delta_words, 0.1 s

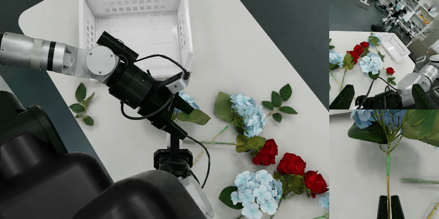R 22 1108 159, -6 79 61, 100 6 2, 3. L 45 841 193, 81 33 -48, -20 -60 -77, 86. Camera 1174, 0 97 26, 100 0 0

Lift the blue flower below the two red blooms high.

R up 12 near 8 tipaway 0 close 3
